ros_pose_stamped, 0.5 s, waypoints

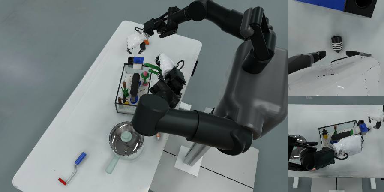R 544 -222 77, -5 8 -100, 88 47 -1, 37, tips -30 95 192, -31 166 205, -32 117 142, -51 122 141, -69 129 139. L 329 -60 211, 47 -17 -87, 0 -98 19, 14, tips 12 105 198, 12 153 207, 20 115 147, 38 118 146, 56 125 146. Camera 148 525 1002, 21 -46 -86, -91 -41 0
right_pose: {position: {x: 0.5437, y: -0.2220, z: 0.0770}, orientation: {x: -0.515, y: -0.856, z: -0.021, w: 0.044}}
right_gripper: {position: 0.0374}
right_thumb: {thumb_x: -0.0297, thumb_y: 0.0952, thumb_z: 0.1920}
right_index: {index_x: -0.0308, index_y: 0.1657, index_z: 0.2054}
right_middle: {middle_x: -0.0324, middle_y: 0.1173, middle_z: 0.1415}
right_ring: {ring_x: -0.0514, ring_y: 0.1222, ring_z: 0.1411}
right_little: {little_x: -0.0691, little_y: 0.1293, little_z: 0.1390}
left_pose: {position: {x: 0.3290, y: -0.0598, z: 0.2107}, orientation: {x: 0.966, y: 0.022, z: 0.239, w: 0.095}}
left_gripper: {position: 0.0144}
left_thumb: {thumb_x: 0.0117, thumb_y: 0.1053, thumb_z: 0.1983}
left_index: {index_x: 0.0118, index_y: 0.1529, index_z: 0.2070}
left_middle: {middle_x: 0.0201, middle_y: 0.1154, middle_z: 0.1469}
left_ring: {ring_x: 0.0384, ring_y: 0.1179, ring_z: 0.1462}
left_little: {little_x: 0.0564, little_y: 0.1251, little_z: 0.1462}

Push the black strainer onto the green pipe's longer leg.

right_pose: {position: {x: 0.5445, y: -0.2199, z: 0.0132}, orientation: {x: -0.470, y: -0.883, z: -0.001, w: 0.002}}
right_gripper: {position: 0.0439}
right_thumb: {thumb_x: -0.0297, thumb_y: 0.0956, thumb_z: 0.1920}
right_index: {index_x: -0.0308, index_y: 0.1653, index_z: 0.2054}
left_pose: {position: {x: 0.3291, y: -0.0597, z: 0.2108}, orientation: {x: 0.966, y: 0.022, z: 0.239, w: 0.095}}
left_gripper: {position: 0.0000}
left_index: {index_x: 0.0117, index_y: 0.1526, index_z: 0.2069}
left_little: {little_x: 0.0564, little_y: 0.1251, little_z: 0.1461}
